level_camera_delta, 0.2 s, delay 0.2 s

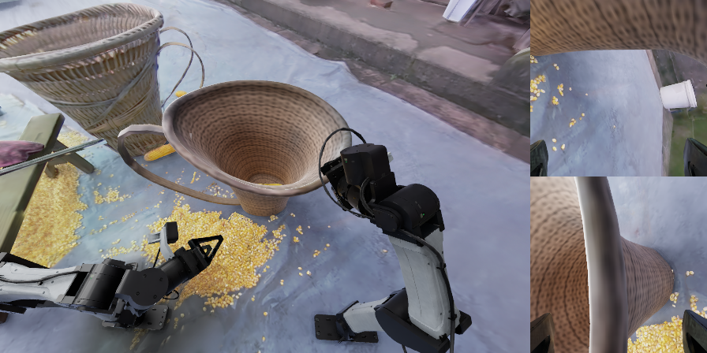R 193 438 361, -3 60 80, 54 68 -49, 76. L -120 533 213, 62 31 72, 49 -87 -5, 80. Camera 900, 2 77 63, 100 -2 0

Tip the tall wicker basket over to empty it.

R499514525495499491499 L500500500500500500501
